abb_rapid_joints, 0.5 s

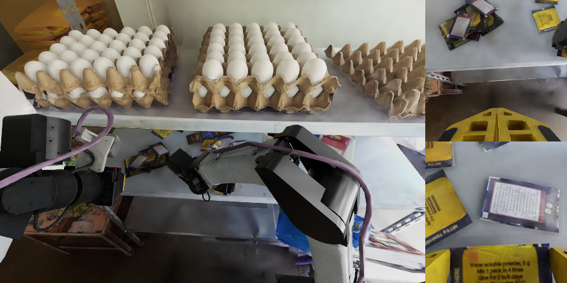R joints 56 114 71 -35 41 68, 356 -47 40, 56 -38 -74, -50 -86 6, 79. L joints 8 58 64 -61 6 8, 252 201 234, 57 -15 -81, -25 -97 0, 0. Camera -4 5 598, 68 -6 -73, -14 -99 -4
T_ROB_R: MoveAbsJ [55.8,114.4,71.2,-35.4,41.0,68.2], vmax, fine, tool0;
T_ROB_R: g_MoveTo 78.9;
T_ROB_L: MoveAbsJ [8.5,57.9,64.2,-61.0,6.0,8.4], vmax, fine, tool0;
T_ROB_L: g_MoveTo 0.0;

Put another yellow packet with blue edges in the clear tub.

T_ROB_R: MoveAbsJ [42.8,90.9,43.2,3.9,53.4,38.3], vmax, fine, tool0;
T_ROB_R: g_MoveTo 73.4;
T_ROB_L: MoveAbsJ [-11.4,69.2,42.9,-15.1,-5.6,-6.4], vmax, fine, tool0;
